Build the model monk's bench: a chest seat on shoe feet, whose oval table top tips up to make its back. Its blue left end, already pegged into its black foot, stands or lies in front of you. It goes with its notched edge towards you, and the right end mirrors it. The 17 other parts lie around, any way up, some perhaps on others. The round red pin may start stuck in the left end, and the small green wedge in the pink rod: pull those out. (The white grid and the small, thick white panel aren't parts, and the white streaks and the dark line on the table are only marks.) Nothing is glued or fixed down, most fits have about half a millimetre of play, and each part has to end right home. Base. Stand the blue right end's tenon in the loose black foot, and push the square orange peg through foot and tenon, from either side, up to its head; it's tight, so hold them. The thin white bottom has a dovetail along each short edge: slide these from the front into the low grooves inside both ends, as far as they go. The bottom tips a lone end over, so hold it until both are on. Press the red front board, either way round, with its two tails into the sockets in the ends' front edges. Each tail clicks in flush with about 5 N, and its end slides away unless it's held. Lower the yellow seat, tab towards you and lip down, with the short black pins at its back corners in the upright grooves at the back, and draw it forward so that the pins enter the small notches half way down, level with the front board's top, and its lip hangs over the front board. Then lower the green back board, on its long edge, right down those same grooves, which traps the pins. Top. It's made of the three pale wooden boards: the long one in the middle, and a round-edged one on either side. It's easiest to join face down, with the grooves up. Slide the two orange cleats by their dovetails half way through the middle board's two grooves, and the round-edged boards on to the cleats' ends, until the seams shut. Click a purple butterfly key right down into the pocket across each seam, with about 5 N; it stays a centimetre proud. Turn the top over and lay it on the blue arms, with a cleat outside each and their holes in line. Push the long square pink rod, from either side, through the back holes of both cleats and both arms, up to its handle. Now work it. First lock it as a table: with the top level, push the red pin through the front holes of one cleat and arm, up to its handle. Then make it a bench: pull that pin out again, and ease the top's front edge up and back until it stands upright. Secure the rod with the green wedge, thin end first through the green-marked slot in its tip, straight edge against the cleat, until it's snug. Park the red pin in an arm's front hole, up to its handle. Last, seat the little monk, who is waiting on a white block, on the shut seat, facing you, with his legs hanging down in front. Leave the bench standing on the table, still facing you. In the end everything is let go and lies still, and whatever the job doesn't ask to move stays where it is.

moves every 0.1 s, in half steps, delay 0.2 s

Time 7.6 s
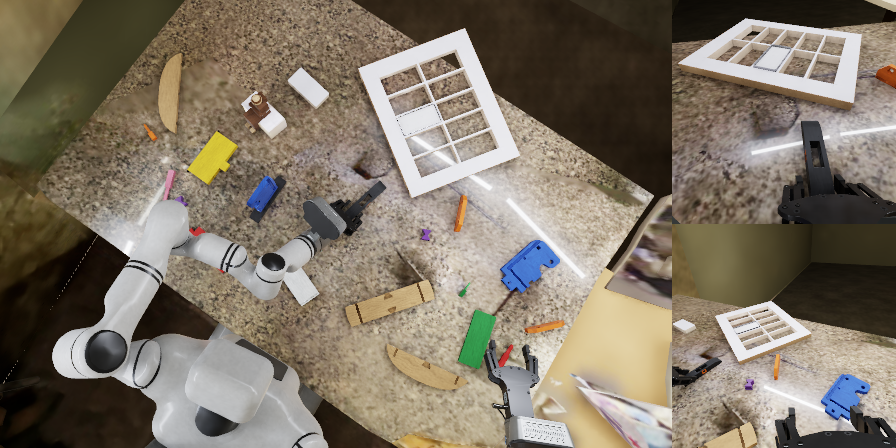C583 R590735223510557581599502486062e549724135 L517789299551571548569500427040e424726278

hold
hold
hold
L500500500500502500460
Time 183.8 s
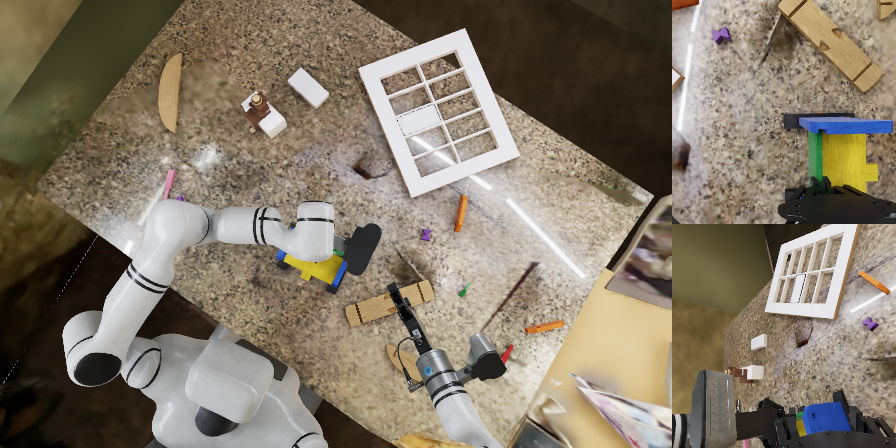C583 R535732249471562573547575454061e560695137 L497763275501600500456500410007e445686277

L500514500
L500512500
L500512500
L500514500
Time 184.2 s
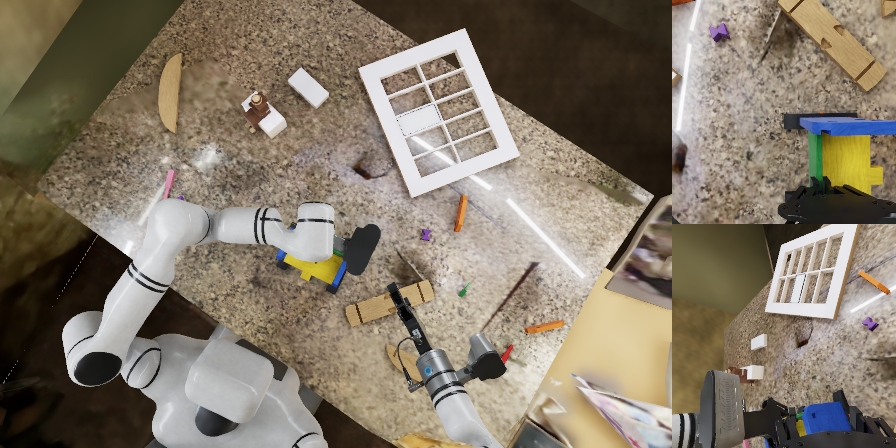C583 R535732249471562573547575454061e560695137 L497765275500600500456500410007e444687277

L500512500
L500512500
L500514500
L500512500
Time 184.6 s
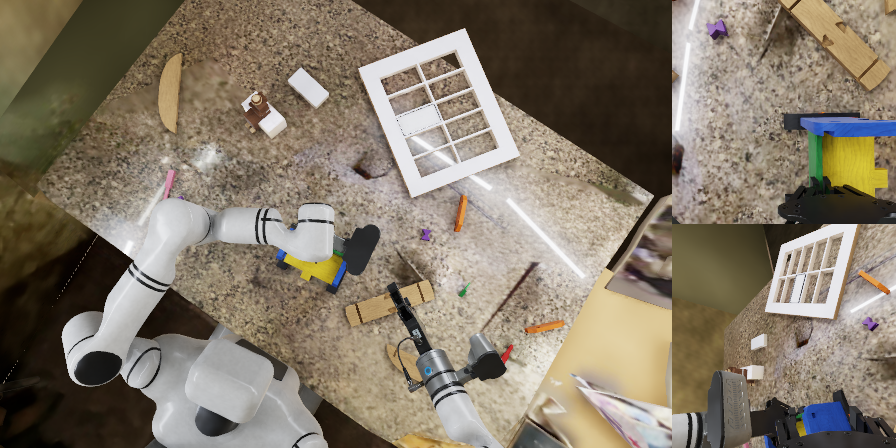C583 R535732249471562573547575454061e560695137 L497768275500600500456500410007e444689278

L500512500
L500514500
L500512500
L500506500
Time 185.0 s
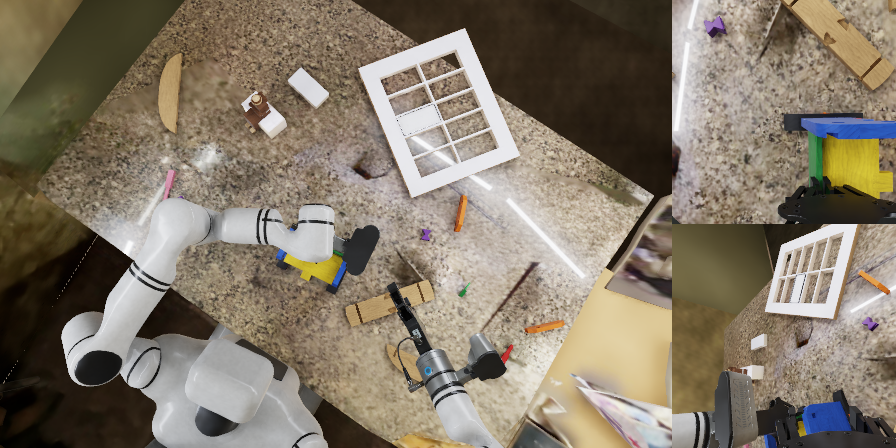C583 R535732249471562573547575454061e560695137 L497770275501600500456500410007e444690278

L500500500
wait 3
L500500500500500500514
L500500500500500500505
hold
L498502496
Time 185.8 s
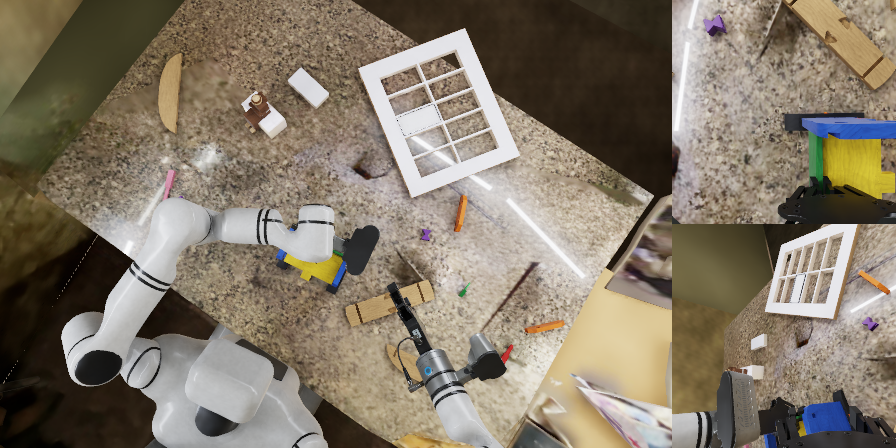C583 R535732249471562573547575454061e560695137 L497771275501600500456501410010e444690278

L498502496
L498502496
L498502496
L500496497
L498490496
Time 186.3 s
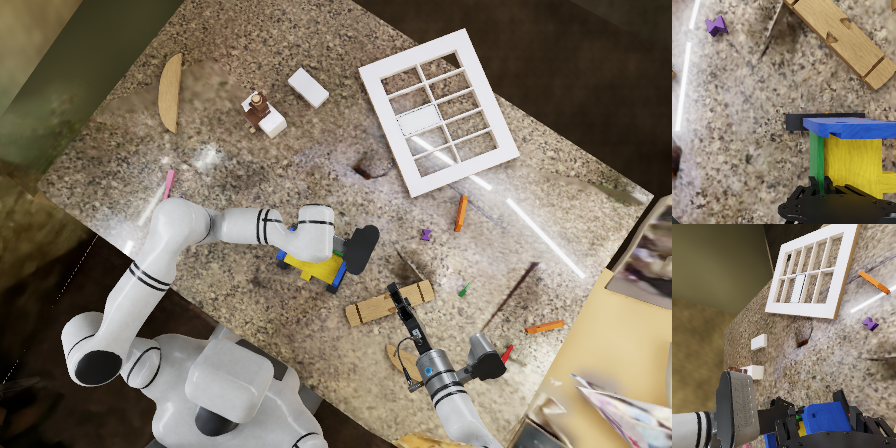C583 R535732249471562573547575454061e560695137 L497771275501600500456501410011e444690278

L498486496
L503488505
L506492511
L508496512
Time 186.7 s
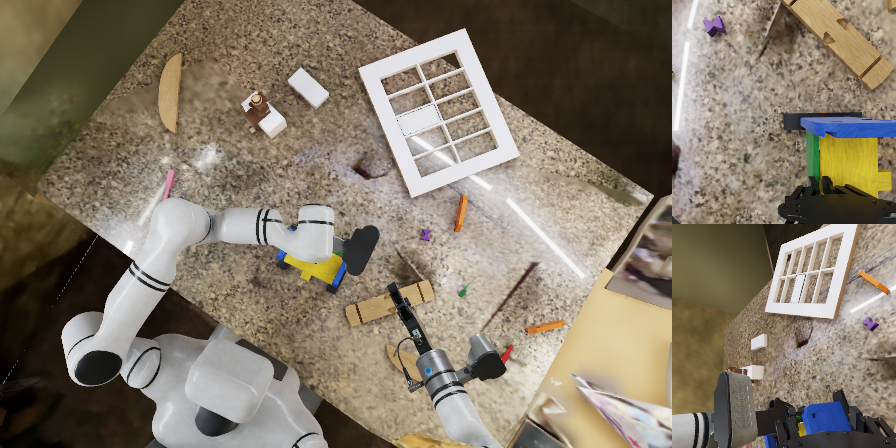C583 R535732249471562573547575454061e560695137 L497770275500600500456500410011e444690278

L505502507
L501506501
L501508499
L500508500
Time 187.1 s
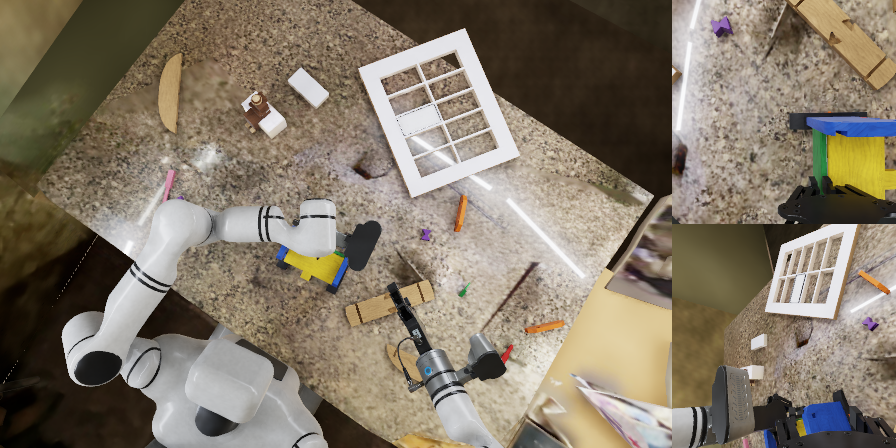C583 R535732249471562573547575454061e560695137 L498769277501600500456500410011e445689277

L500506500
L500504500
L500504500
L500504500
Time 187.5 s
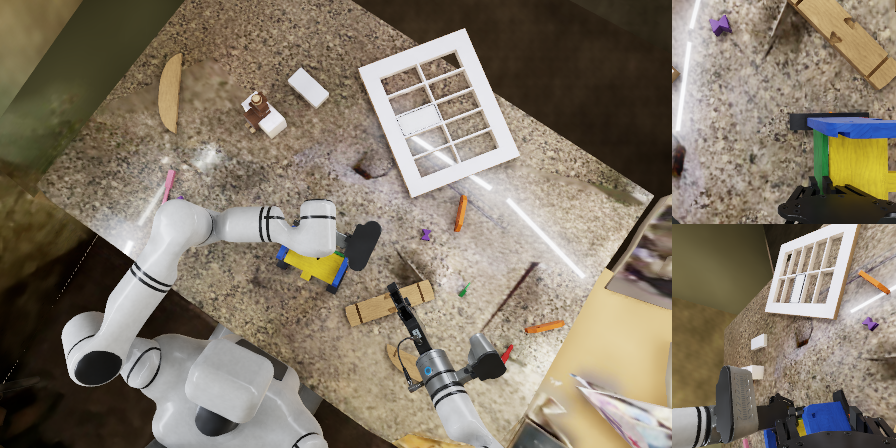C583 R535732249471562573547575454061e560694137 L498771277501600500456500410011e445690277

L500504500
L500504500
L500504500
L500504500
L500504500
L500504500
L500504500
L500504500
R514504496496500499500 L500480500
R526510491490500496500 L501454499
R533512487487500496500 L507432493500494497500
R533512487487498496500 L513428488500490494500
R529510488488500495500 L523432477501484493500
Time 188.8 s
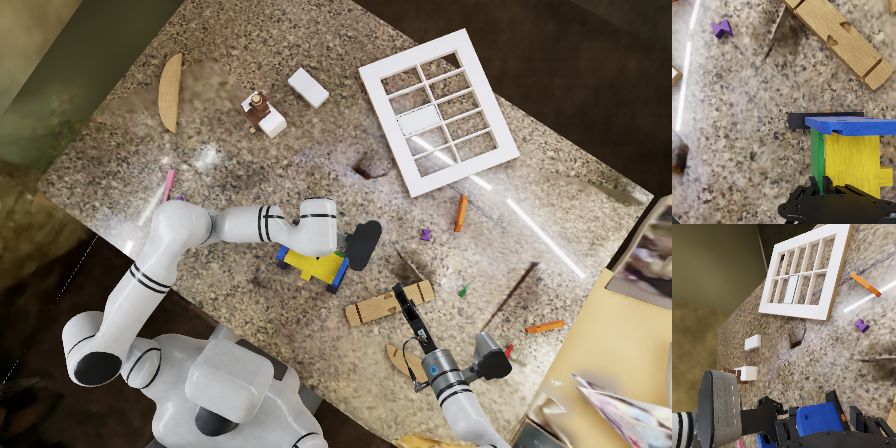C583 R538733247472566570548573451061e561693138 L498765276500600500457500410011e445687277

R525506490491500495500 L531438466501476490500
R521506492491498498500 L529450464501480490500
R521508492491500498500 L533464460501482490500
R522506490491500495500 L540474450501478490500
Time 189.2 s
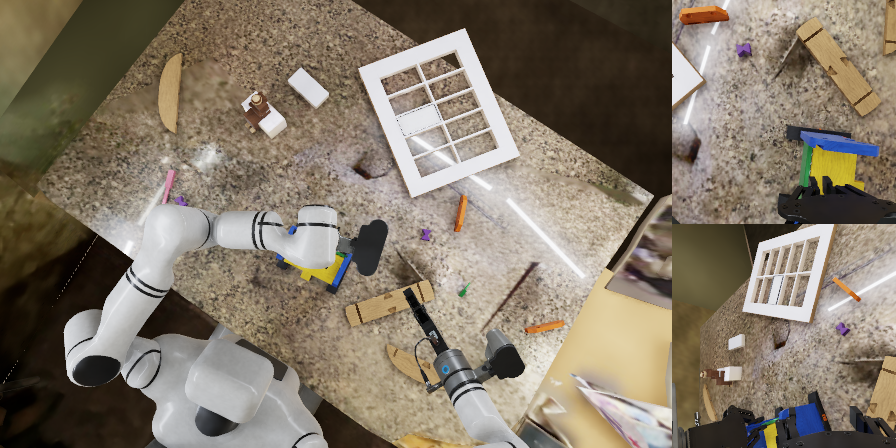C583 R544735245473572564550568446061e562690140 L502753271506600500471502404011e447681274

R522506490491500495500 L542480447501482490500
R524506492493500496500 L541498445500484492500
R522506490491498498500 L542514444500480492500
R522506490491500498500 L541520442500480492500
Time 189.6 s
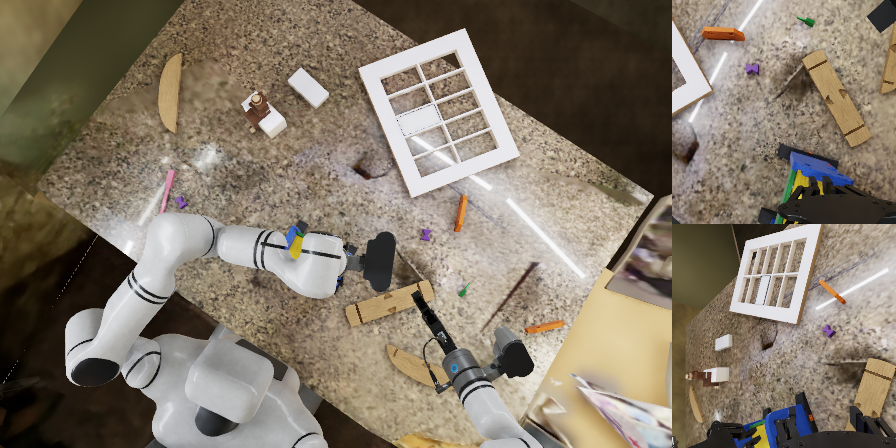C583 R548736243475576560551563442061e563687143 L510749262512599502488504401011e450678271

R521504492493500496500 L534534447501482493500
R522506490491498495500 L529546453501484493500
R523506489491500495500 L524554452500484494500e522540485
R515502495 L514534469498492496500e514530491
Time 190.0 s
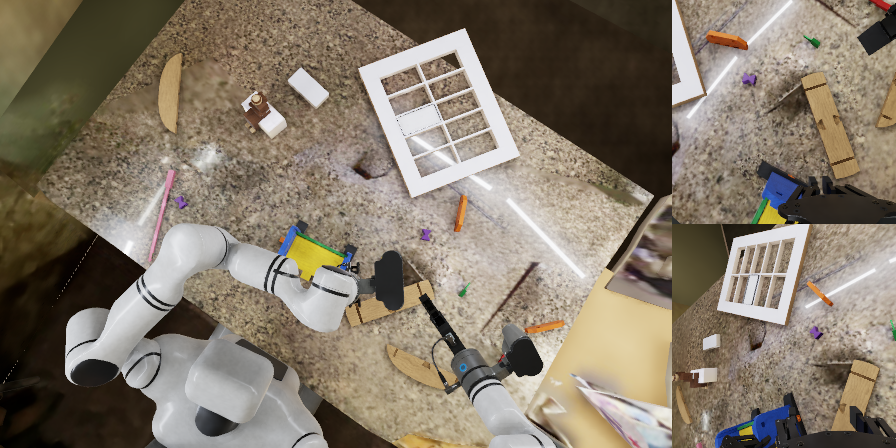C583 R552738241476580555553558438061e563685145 L518754252518598504505504400011e454681267

R514504494494500497500 L510540468497492497500
R519506490493498499500 L514550469498482496500
R522504490493498496500 L511558461498486496500
R514502494 L507538471500492497500
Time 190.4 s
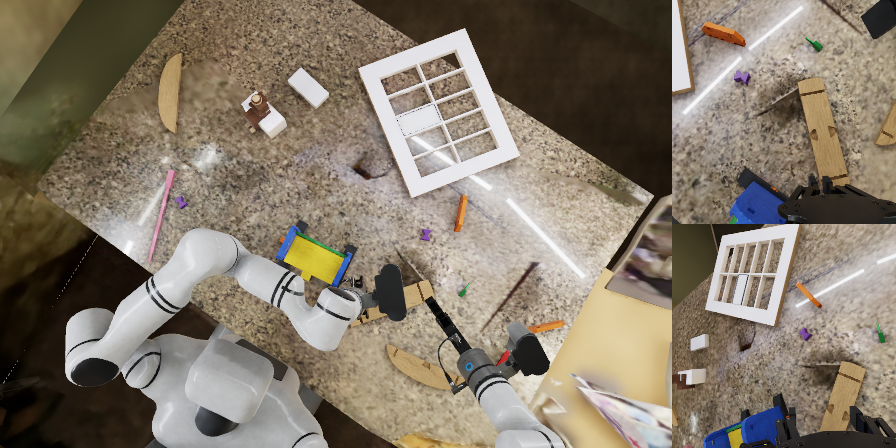C583 R556739240478583551554555436061e564683146 L521763246521598506516503401011e457686265

R510502495497500497500 L506532478500494497500
R512504495496500499500 L508530483500492497500
R512502495496500499500 L505530480499494499500
R510500495 L503526484499494499500
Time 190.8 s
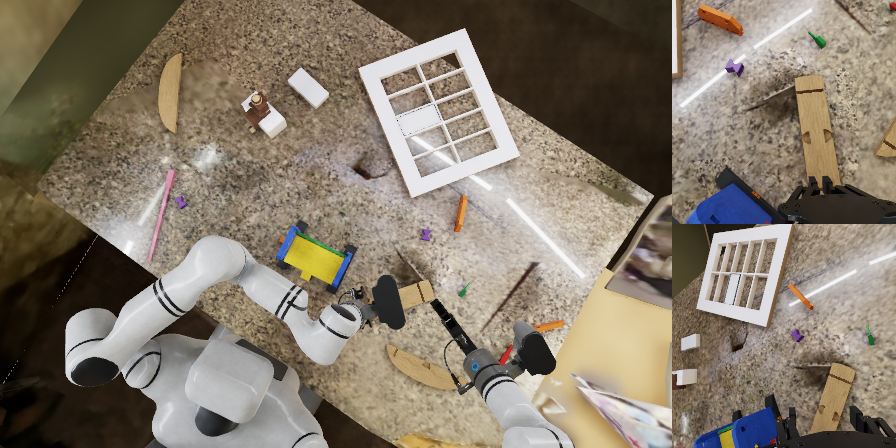C583 R559740238478585549555552434061e564683148 L523771241523597508525502403011e459691263

R508500494497500497500 L502520489499496499500
R507502495 L501516490500496497500
R507500498 L502514491
R507500498499500499500 L502514491500498500500
